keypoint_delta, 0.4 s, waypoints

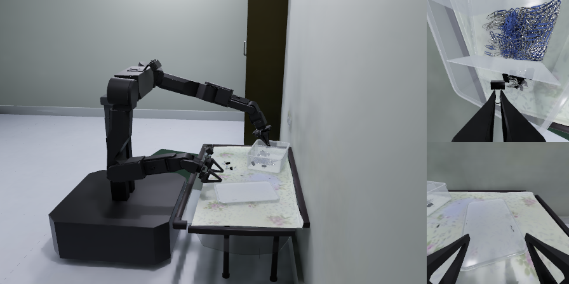R 31 723 1545, 92 37 -10, -10 -1 -99, 99. L 312 746 2028, 40 90 -16, -85 43 30, 9. Camera 828, 0 34 94, 100 0 0

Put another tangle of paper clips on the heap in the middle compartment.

R499503500 L493506499482509509509498499
